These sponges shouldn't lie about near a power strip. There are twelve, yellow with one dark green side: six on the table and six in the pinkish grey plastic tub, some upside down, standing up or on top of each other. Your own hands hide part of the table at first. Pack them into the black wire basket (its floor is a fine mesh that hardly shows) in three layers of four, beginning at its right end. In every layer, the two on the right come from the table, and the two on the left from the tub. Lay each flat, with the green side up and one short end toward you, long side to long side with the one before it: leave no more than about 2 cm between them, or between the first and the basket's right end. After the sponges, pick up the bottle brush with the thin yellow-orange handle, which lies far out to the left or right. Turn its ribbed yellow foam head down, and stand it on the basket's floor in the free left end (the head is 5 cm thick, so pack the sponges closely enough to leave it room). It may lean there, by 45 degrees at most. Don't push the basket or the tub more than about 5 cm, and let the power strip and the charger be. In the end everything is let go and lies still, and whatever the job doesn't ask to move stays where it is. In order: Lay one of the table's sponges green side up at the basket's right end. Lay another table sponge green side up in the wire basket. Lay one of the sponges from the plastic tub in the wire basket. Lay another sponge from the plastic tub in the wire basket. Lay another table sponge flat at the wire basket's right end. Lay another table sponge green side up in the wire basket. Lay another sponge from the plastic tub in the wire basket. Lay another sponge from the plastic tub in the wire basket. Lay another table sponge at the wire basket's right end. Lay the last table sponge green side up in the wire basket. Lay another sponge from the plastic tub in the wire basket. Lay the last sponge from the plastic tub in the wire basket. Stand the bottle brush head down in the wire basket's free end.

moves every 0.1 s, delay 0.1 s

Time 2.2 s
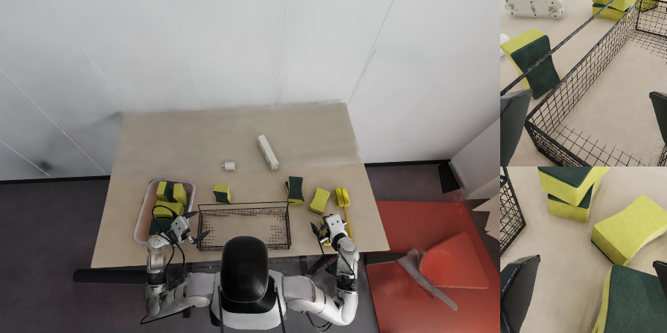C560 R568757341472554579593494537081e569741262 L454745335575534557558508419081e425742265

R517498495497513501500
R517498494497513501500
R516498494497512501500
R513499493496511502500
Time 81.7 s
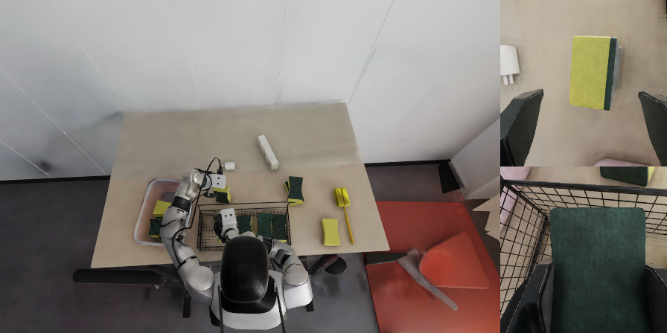C560 R468766340465572560594525524050e527748305 L464749371541588524493529405066e437711316

R509521505497510497490 L503499501495500498500
R508518503498508498490 L499505502491501507500
R506516501498507498490 L493512502491500514500
R503510500500504499490 L492521502493499514500
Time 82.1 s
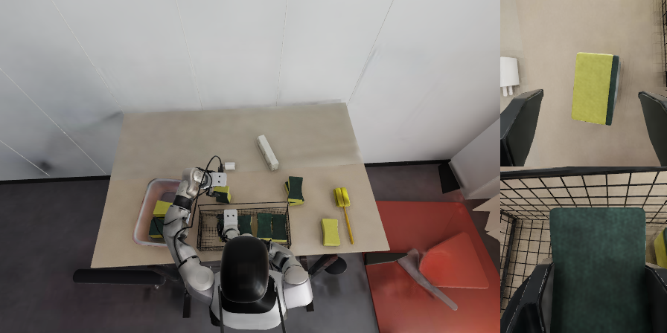C560 R471771341474574562596523514050e526749303 L466749372541589518491524403066e439712317

R502506499502502499490 L494525502496499510500
R501504499 L495521502498498506500
R505503499 L497519502499499504500
R507502499e504506493 L498517501
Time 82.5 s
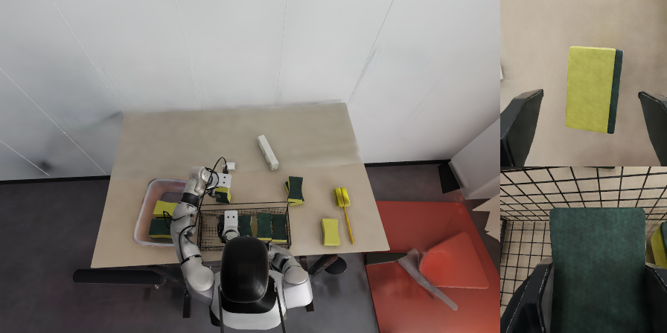C560 R472773342476573564597522511050e526750302 L466756373532594515489519402066e444713320

R507502498e504506492 L498515500
R507500499 L497511500499499502500
R508499500 L497509500
R508500500 L496508499499500503500
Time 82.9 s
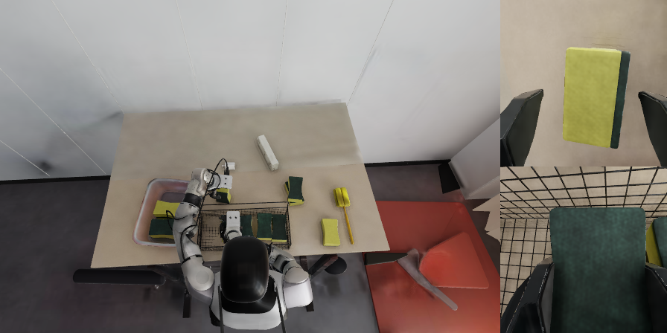C560 R474773341477573564597521511050e527752300 L466759373531594515490518402066e445714320

R502501499500500500519 L496506499499500503460
R496501498499500501519 L497505498499500502460
R495502498499500500512 L497505498499500501460
R497502499 L497504498499500501477
